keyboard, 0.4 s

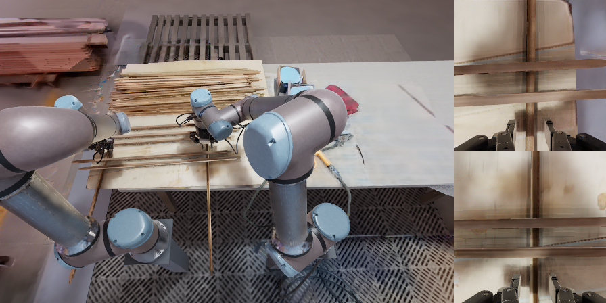R -90 917 600, 0 100 1, -100 0 -6, 37. L -547 916 562, 0 100 1, -100 0 -3, 37. Camera 944, 0 85 52, 100 0 0

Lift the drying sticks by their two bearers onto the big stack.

R> f4 L> f3 s1
